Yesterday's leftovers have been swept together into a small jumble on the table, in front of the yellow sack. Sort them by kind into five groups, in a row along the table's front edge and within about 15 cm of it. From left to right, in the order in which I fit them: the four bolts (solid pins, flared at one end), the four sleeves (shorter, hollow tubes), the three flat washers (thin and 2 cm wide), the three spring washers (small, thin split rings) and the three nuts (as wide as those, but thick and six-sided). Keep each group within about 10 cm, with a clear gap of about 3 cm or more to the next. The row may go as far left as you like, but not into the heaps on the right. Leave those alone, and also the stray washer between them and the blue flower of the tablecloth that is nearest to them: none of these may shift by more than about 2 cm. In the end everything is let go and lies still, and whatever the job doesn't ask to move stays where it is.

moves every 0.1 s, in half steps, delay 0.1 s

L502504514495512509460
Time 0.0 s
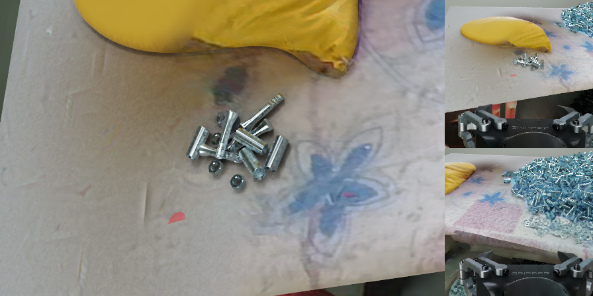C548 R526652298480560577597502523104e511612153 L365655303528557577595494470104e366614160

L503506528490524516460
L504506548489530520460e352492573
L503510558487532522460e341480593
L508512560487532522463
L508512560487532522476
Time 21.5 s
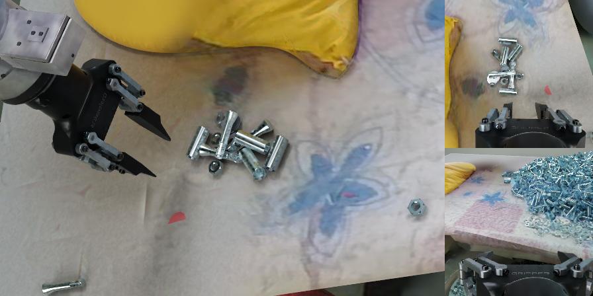C548 R526652298480560577597502523104e511612153 L374671360501600499460499408038e361528302

L518506513500506500500
L516506514500506500500
L516504510e497514505
L513504508500504500500e494512503
L513504508
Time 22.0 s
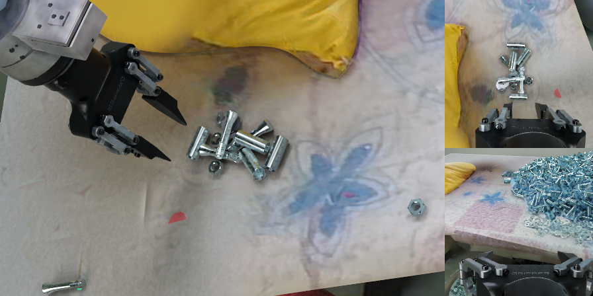C548 R526652298480560577597502523104e511612153 L378672363501600499456499410038e363530304

L511504508500504500500
L513504508
L511504504
L506502501
hold
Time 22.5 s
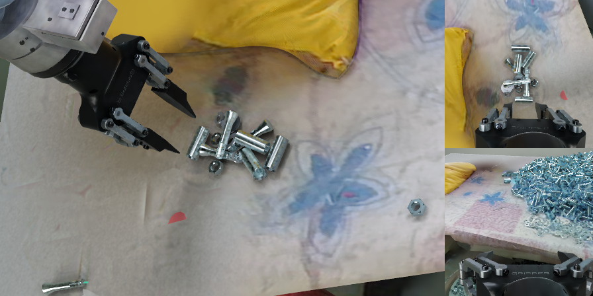C548 R526652298480560577597502523104e511612153 L379672365501600499455500411038e364532304

hold
hold
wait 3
L500514498
L500526498
L500528498
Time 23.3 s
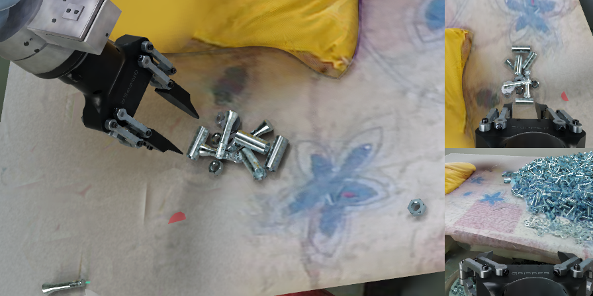C548 R526652298480560577597502523104e511612153 L380674365501600499455500411038e364532305

L500520500
L498512502
L498508502e486512500
L498504502500502500489e486508498
L500500500500500498489
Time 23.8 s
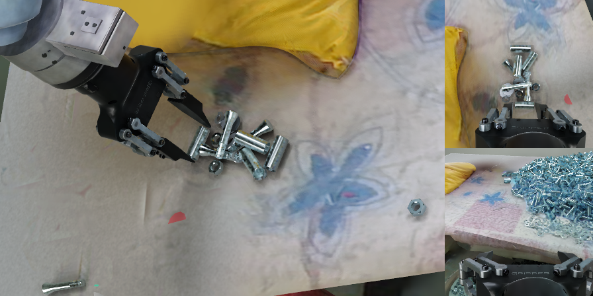C548 R526652298480560577597502523104e511612153 L380678365501600499454499411036e364536306

L498500500500500500492
hold
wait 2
L498492500500500500506
L498486500
L500464502
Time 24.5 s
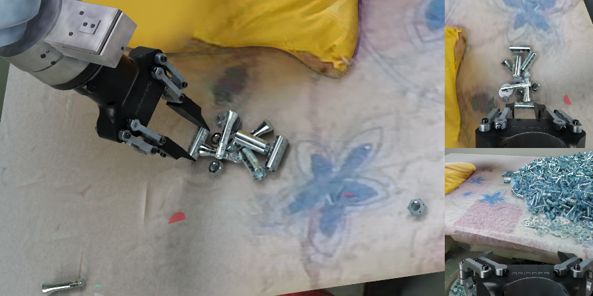C548 R526652298480560577597502523104e511612153 L380677364501600498454499411032e363536306

L500446502
L501460504
L502486502
hold
hold
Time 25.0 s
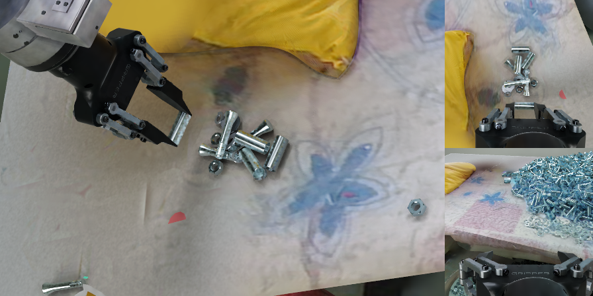C548 R526652298480560577597502523104e511612153 L380670365501600499454499411032e362531303

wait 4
L492500491500514500500
L485500480500530500500
L476498467500536500500
L473498462500538500500
L473498460500538500500
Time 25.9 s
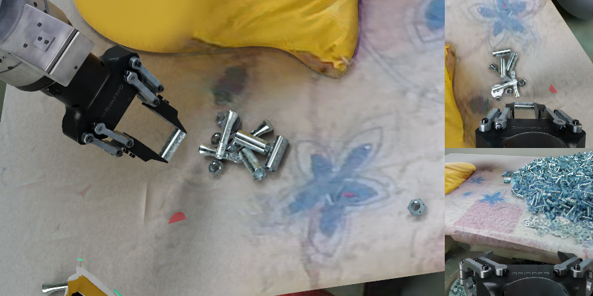C548 R526652298480560577597502523104e511612153 L377670360501600499435500424032e360529302

L473498460500538500500
L475498459500540500500e468486479
L475500459500538500500e466488477
L479500461500538498500
L477498461498540500500
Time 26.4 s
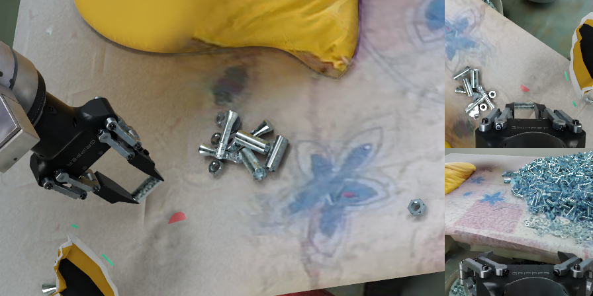C548 R526652298480560577597502523104e511612153 L370671351500600499412500452032e353524297

L475498459498538500500
L475498461500538500500
L475498459500538500500e461494472
L477498459500538498500e461494472
L485510470500534498500
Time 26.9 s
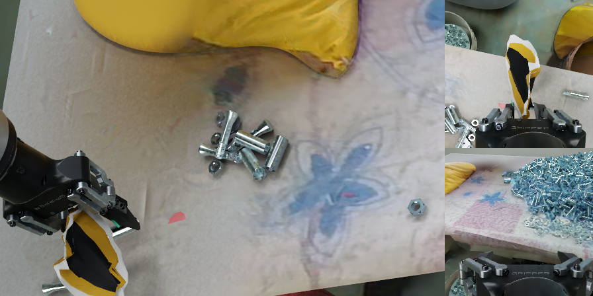C548 R526652298480560577597502523104e511612153 L363670341499600499401499488032e347522292

L488522478500530500500
L495532485498516500500
L498538490
L498528500
L500514502
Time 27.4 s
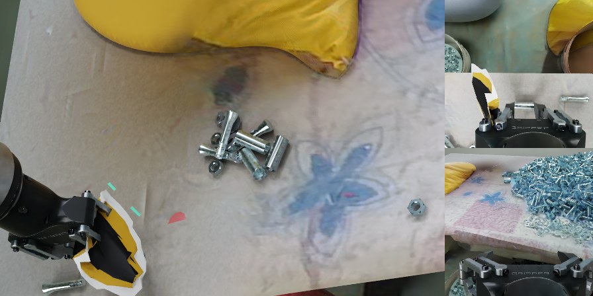C548 R526652298480560577597502523104e511612153 L361676337499600498400499504032e344525291

L501504504502502500514e520494511
L501502504502502500505e524490510
L496498501
L498496500
L500482502
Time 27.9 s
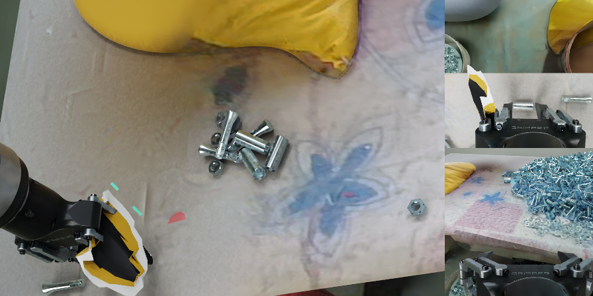C548 R526652298480560577597502523104e511612153 L361678337500600498400500505038e347525293

L500470502
L518466513500490500479
L538468522500480500479e542476509
L556480533500476502485e555486524
L559492539502474502500
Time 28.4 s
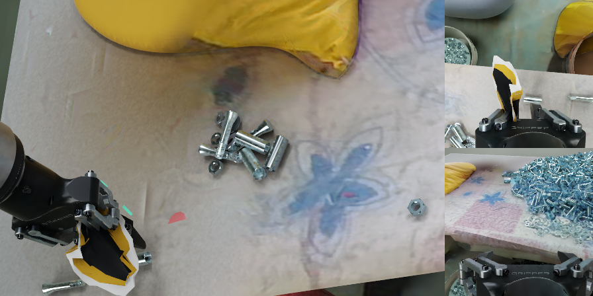C548 R526652298480560577597502523104e511612153 L367671339500600498400500494018e351521293

L552500530502480500500
L551502526500478502500
L558500533500472502500
L553500530500480500500
L545500527500482500500
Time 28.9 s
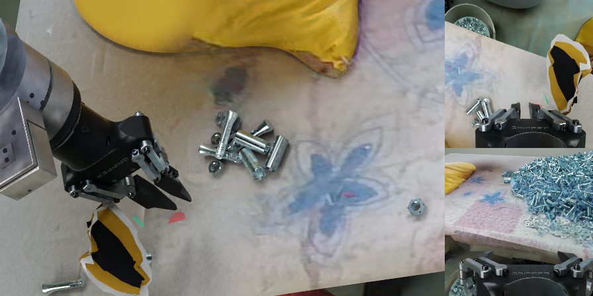C548 R526652298480560577597502523104e511612153 L381671347500600498405500470016e361522298

L540502524500482500500
L540500522502486500500e504518512
L531500517502488502500e495518507
L529502514500490500500
L522502513500492498500
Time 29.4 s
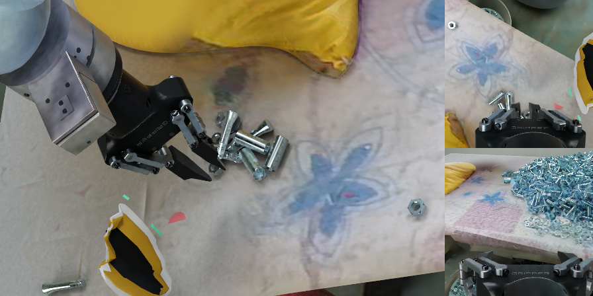C548 R526652298480560577597502523104e511612153 L390671351500600498410499457016e364525301

L516502512500494500500
L513500508500494500500
L515500508500496500500e490512504
L511500508500496500500e486514502
L513502508502494500500
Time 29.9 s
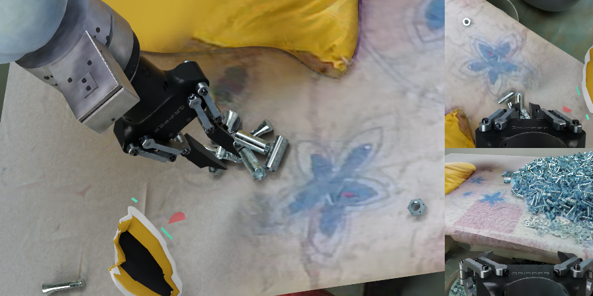C548 R526652298480560577597502523104e511612153 L394671353500600498412499452016e365527303

L511502506
L508502501
L504500499
hold
hold
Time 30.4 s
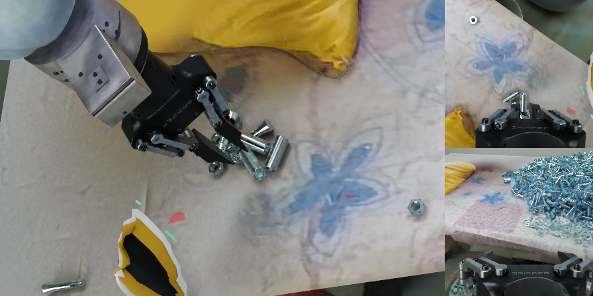C548 R526652298480560577597502523104e511612153 L395671354500600499414500449016e365528303

L502518502500496500500
L502534502
L502534498
L500522500e489524506
L498512502e486520502
L502510502
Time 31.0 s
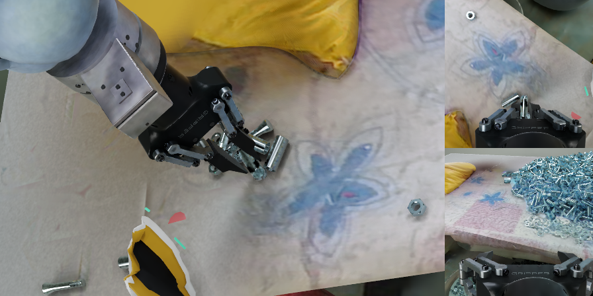C548 R526652298480560577597502523104e511612153 L396677354500600499415499448016e365532305

L500504502500498500493
L498502502500498500493
hold
hold
hold
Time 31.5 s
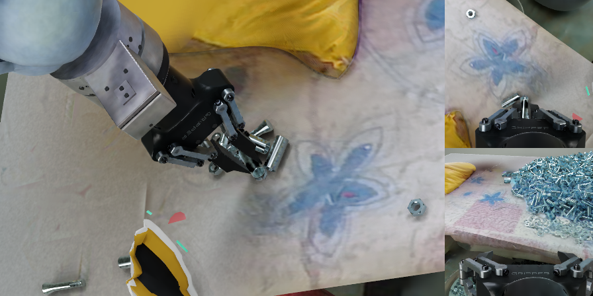C548 R526652298480560577597502523104e511612153 L396678354500600499415500447012e364533305

hold
L500492500500500500506
L500486500
L502466502
L502448502
L503462504e484482486
L500486502e487496494
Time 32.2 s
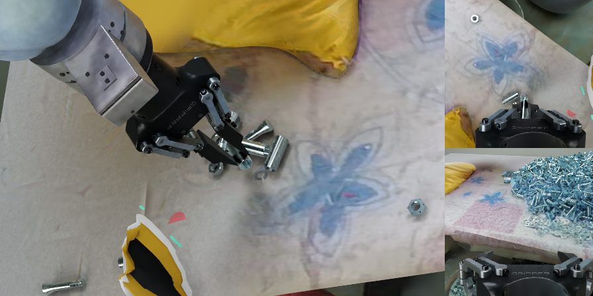C548 R526652298480560577597502523104e511612153 L396671354500600498415499447012e363530303

hold
hold
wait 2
L490500491500486500500
L479500485500472500500
L468498477500464500500
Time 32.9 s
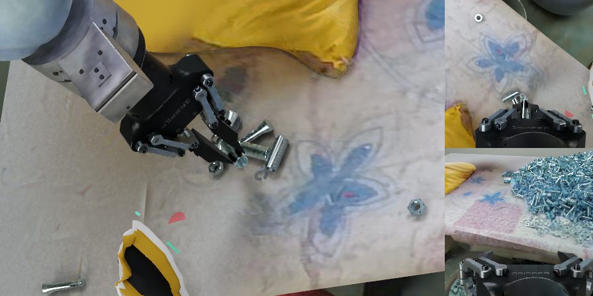C548 R526652298480560577597502523104e511612153 L395671353501600499419500441012e360529302

L463498474500462500500
L461498470498462500500
L461498472498462500500
L461498474500460500500
L463498472500460500500e451502474
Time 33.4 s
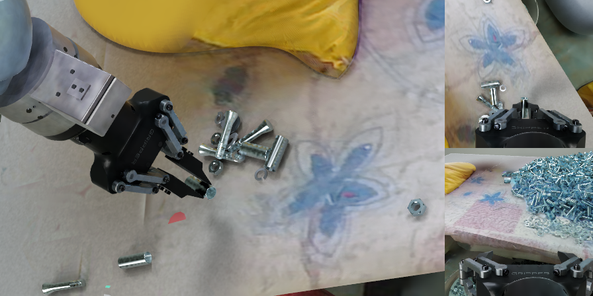C548 R526652298480560577597502523104e511612153 L386671347501600498445499417012e351528297

L465498471500460500500e451504472
L469496471500460498500
L468496475500462500500
L463498474500462500500
L472510478500466500500
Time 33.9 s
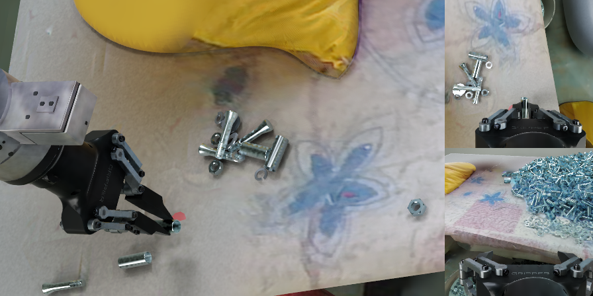C548 R526652298480560577597502523104e511612153 L376670339501600499479499402012e340529291

L479520485500470500500
L492530491500484500500
L499536494
L502526500
L500516502
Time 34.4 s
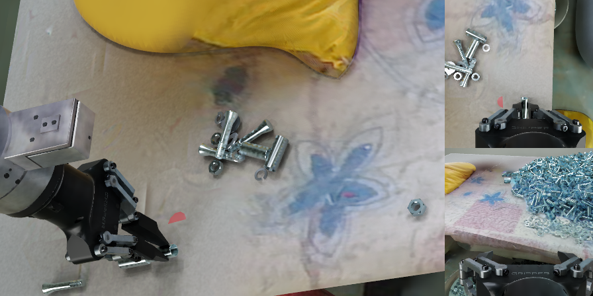C548 R526652298480560577597502523104e511612153 L373677336501600499496499400012e336533290

L503504504502500500514
L502500502500500500507
hold
L500496502
L502482502
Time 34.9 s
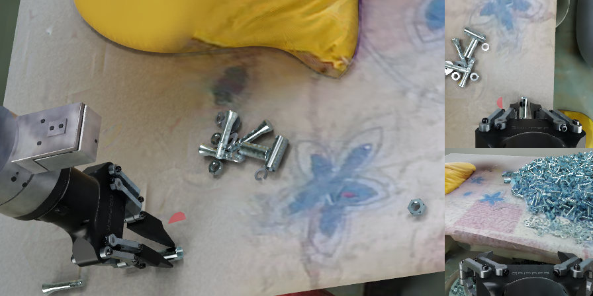C548 R526652298480560577597502523104e511612153 L373678337501600499496499400020e337533290

L502468502e507472491
L519468519502508500500e523472504
L534476533502518500500
L548488547500522500500
L551494552500522500500
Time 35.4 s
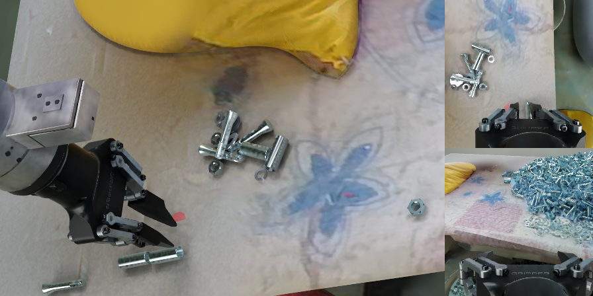C548 R526652298480560577597502523104e511612153 L378672340502600499488499401020e341530292

L548500547502520500500
L541500542502518502500
L538500536500516502500
L534500535500514500500
L525500528500512500500
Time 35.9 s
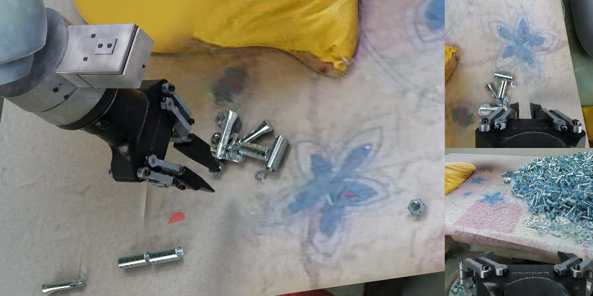C548 R526652298480560577597502523104e511612153 L389672351502600499471500404020e352531299

L520500521500510500500
L519500517500508500500
L515500516
L512500512500506500500e505510505
L510500511e503508504
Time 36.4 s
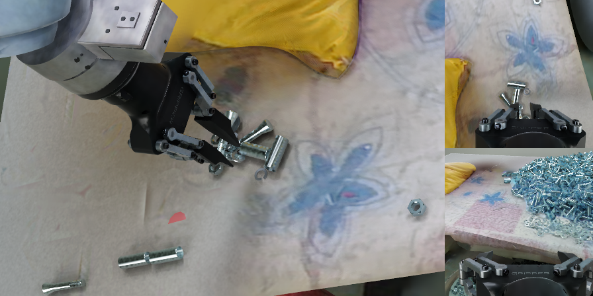C548 R526652298480560577597502523104e511612153 L394672355502600499464499407020e357533302

L511500508500504500500
L510500509
L512500510500504500500
L505500507
L503500504
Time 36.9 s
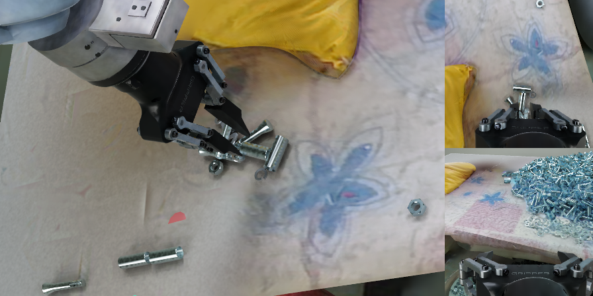C548 R526652298480560577597502523104e511612153 L396672357502600499462499408020e359534304

hold
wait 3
L500502502500512500500
L502506502500522500500
L500518500500512502500
L498528498
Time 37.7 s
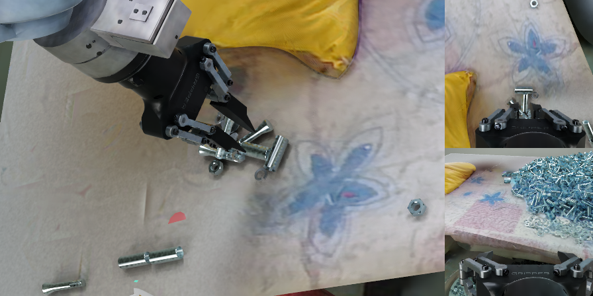C548 R526652298480560577597502523104e511612153 L397673358502600499453500412020e360535304

L496528499
L496520501
L496512501
L498508500
L498506500500500500490
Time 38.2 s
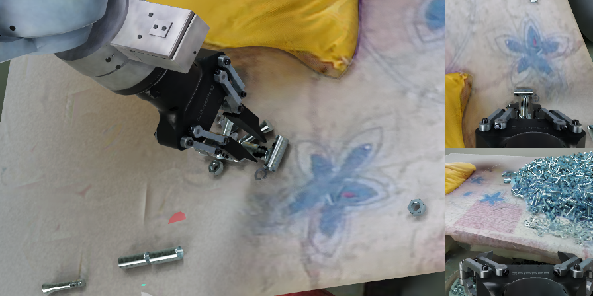C548 R526652298480560577597502523104e511612153 L397678358501600499453499412020e361538306

L498504500500500500490
L498502500500500500493
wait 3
L498494500
L498486500
L498468500
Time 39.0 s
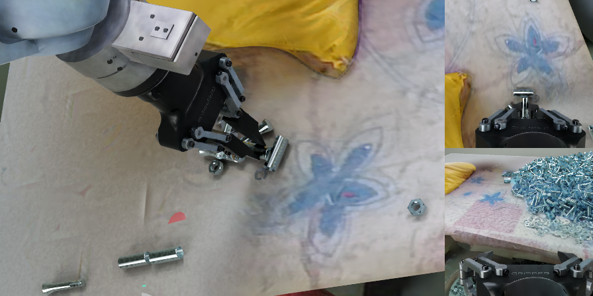C548 R526652298480560577597502523104e511612153 L397678358501600499453499412013e361538306

L500454502
L501468504
L502488502
L502498498
L502496498
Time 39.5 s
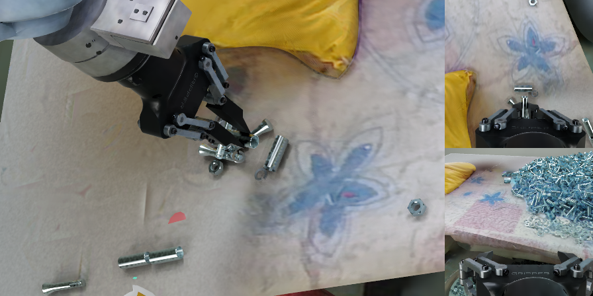C548 R526652298480560577597502523104e511612153 L396672358501600499453499412013e360534304

L502496498
hold
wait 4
L476500490500492500500
L454500481500484500500
L435502474500478500500
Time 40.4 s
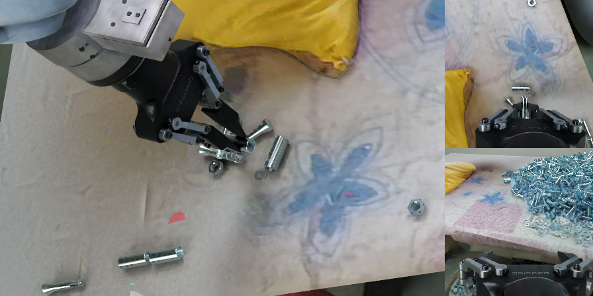C548 R526652298480560577597502523104e511612153 L394672357502600499456499410013e357534303

L432502471500476500500
L447502476500482500500
L449500476500482500500
L441500473500478500500
L444502479500482502500
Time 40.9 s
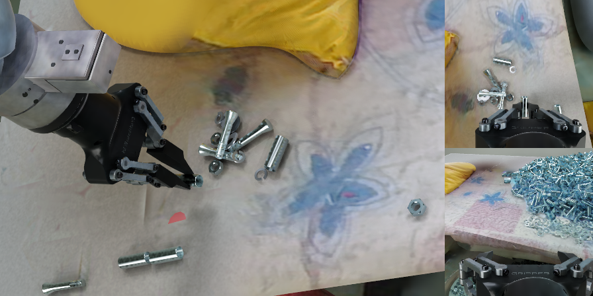C548 R526652298480560577597502523104e511612153 L380672350502600499474500403013e346532296

L448502478500482502500
L441500473500478500500e449504464
L445502476500482500500e454508467
L461508482500486500500
L467512485500488500500
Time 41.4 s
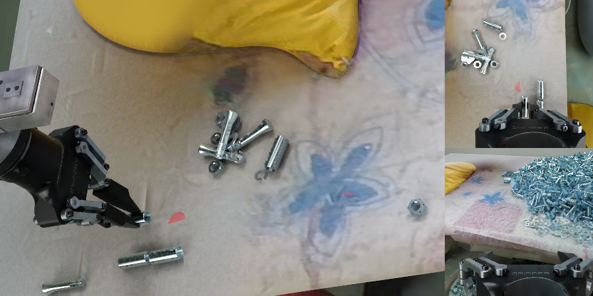C548 R526652298480560577597502523104e511612153 L366672345502600500491500400013e336532289

L474524490498492500500
L489534496
L498530498
L502518498
L502508502500500500507
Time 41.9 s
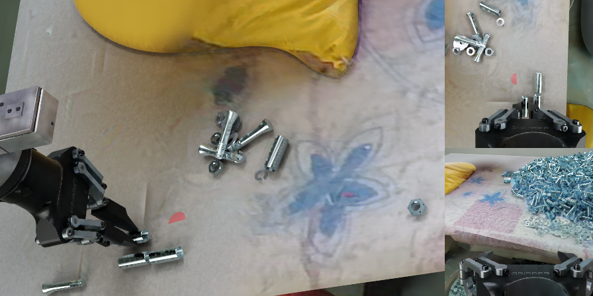C548 R526652298480560577597502523104e511612153 L362677343502600499496499400013e334535289

L500504502500500502507
L500500502500502502505
hold
L500486500
L498472500
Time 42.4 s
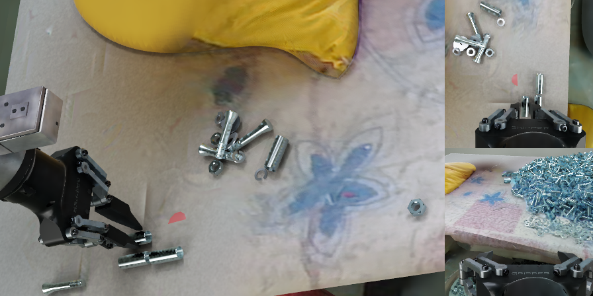C548 R526652298480560577597502523104e511612153 L363677343502600499496499400018e334535289

L511470506502486500500
L524478508502472500500
L543490513502466498500
L552496518502462498500
L555502515500462500500
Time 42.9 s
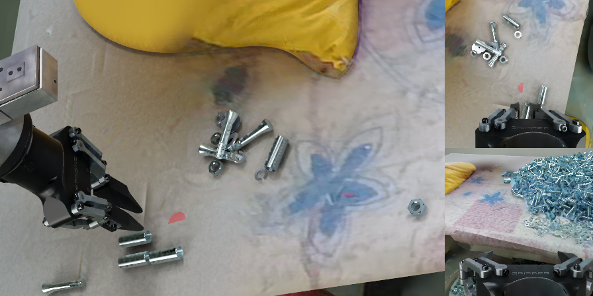C548 R526652298480560577597502523104e511612153 L369672345503600500517500401018e335534289

L556502517500462500500
L558502519502464498500e537500528
L556502517502464498500e554484534
L545502517500464502500
L542500520500462502500
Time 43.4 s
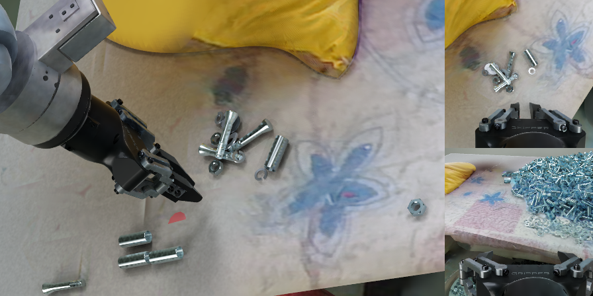C548 R526652298480560577597502523104e511612153 L384672349505600502551499414018e343535295

L546500521500462502500e578472532
L539500518501466504500e573476527
L521498517503480504500
L514500512502484502500
L520502509500480500500e549484512
